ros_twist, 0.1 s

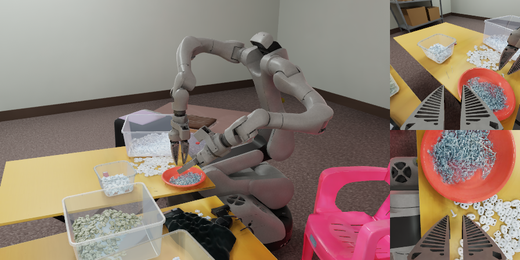R 448 50 34, 1 0 -100, 100 -1 1, 28. L 517 310 125, 52 -56 -65, -73 -68 0, 39. Camera 974 1683 822, -33 -88 -34, -94 35 0

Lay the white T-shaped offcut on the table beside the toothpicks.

right_twist: {linear: {x: 0.005, y: 0.005, z: -0.041}, angular: {x: 0.00, y: -0.01, z: 0.13}}
right_gripper: {position: 0.029}
left_twist: {linear: {x: 0.000, y: 0.000, z: 0.000}, angular: {x: 0.00, y: 0.00, z: 0.00}}
left_gripper: {position: 0.040}
